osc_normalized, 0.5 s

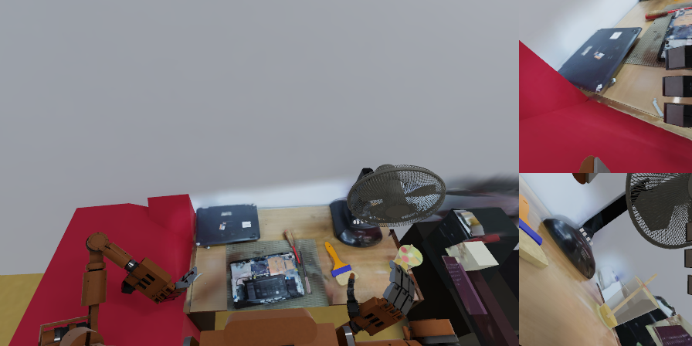R 322 -430 129, 93 0 -36, 2 100 5, 114, tips -129 -30 147, -226 -162 112, -204 -195 108, -177 -221 95. L 413 414 131, 88 4 -48, 4 -100 -2, 95, tips -133 47 138, -187 154 123, -163 184 121, -135 208 110. Camera -61 17 1226, 67 -3 -74, -6 -100 -1

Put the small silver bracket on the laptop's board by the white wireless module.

[0.000, 0.000, 0.000, 0.000, 0.000, 0.000, -1.00, 0.000, 0.000, 0.000, 0.000, 0.000, 0.000, 0.000, 0.000, 0.000, 0.000, 0.000, 0.000, 0.067, -0.100, -0.066, 0.027, 0.227, 0.082, -0.56, 0.000, 0.000, 0.000, 0.000, 0.000, 0.000, 0.000, 0.000, 0.000, 0.000, 0.000, 0.000]
